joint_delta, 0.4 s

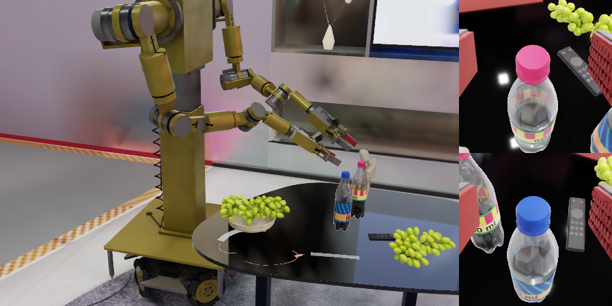R joints -84 105 -146 69 -47 -42 -125, 595 1 291, 76 34 -55, 41 -91 0, 59. L joints -98 -88 142 -81 39 43 -59, 642 155 296, 81 -23 -54, -27 -96 0, 59. Torso joints 130. Base. Camera 733 -1735 934, -28 90 -34, 96 30 0

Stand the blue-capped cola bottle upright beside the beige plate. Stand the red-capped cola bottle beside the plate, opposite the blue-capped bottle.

R548525511345421576626502 L480455459635570412441501
